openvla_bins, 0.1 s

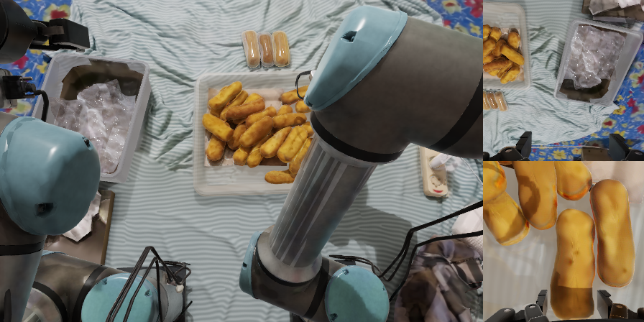R 259 -178 1016, -2 32 95, -26 -92 30, 59. L -281 -169 499, -6 -18 98, -100 5 -5, 88. Camera 908, 2 -34 -94

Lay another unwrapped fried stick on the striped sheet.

128 128 128 128 128 128 157 128 128 128 128 128 128 255
